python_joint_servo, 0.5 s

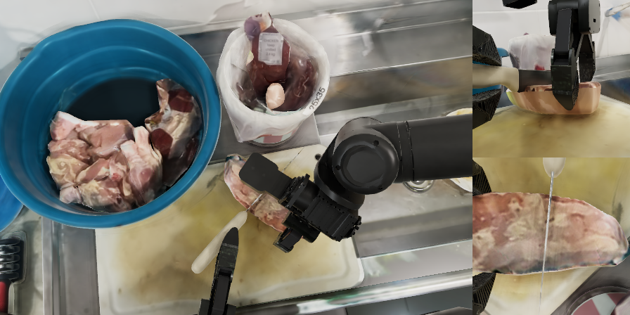R joints -69 -36 102 -109 -118 49 -60, 295 -97 33, 14 -1 -99, 71 -69 11, 80. L joints 41 18 -34 -112 -101 21 16, 273 33 101, 93 -34 -16, -11 14 -98, 32. Camera 167 42 854, 30 -5 -95, -17 -99 0
right.servo_j([-1.203, -0.632, 1.774, -1.911, -2.062, 0.861, -1.055])
right.gripper.move(0.080)
left.servo_j([0.721, 0.316, -0.586, -1.949, -1.754, 0.374, 0.272])
left.gripper.move(0.032)

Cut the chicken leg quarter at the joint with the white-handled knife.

right.servo_j([-1.203, -0.630, 1.776, -1.907, -2.066, 0.865, -1.053])
right.gripper.move(0.038)
left.servo_j([0.676, 0.318, -0.606, -1.875, -1.727, 0.389, 0.315])
left.gripper.move(0.000)
